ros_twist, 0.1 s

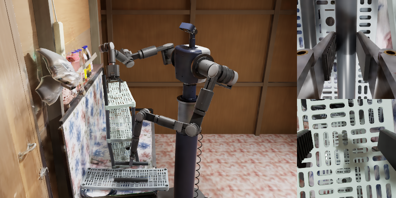R 582 -7 519, 7 45 -89, 97 -24 -4, 73. L 549 256 115, 17 -6 -98, -35 -94 0, 23. Camera 943 1676 1097, -32 -88 -34, -94 34 0

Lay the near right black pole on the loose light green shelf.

right_twist: {linear: {x: 0.000, y: 0.000, z: 0.000}, angular: {x: 0.00, y: 0.00, z: 0.00}}
right_gripper: {position: 0.075}
left_twist: {linear: {x: 0.016, y: 0.003, z: -0.116}, angular: {x: 0.00, y: 0.00, z: 0.00}}
left_gripper: {position: 0.000}
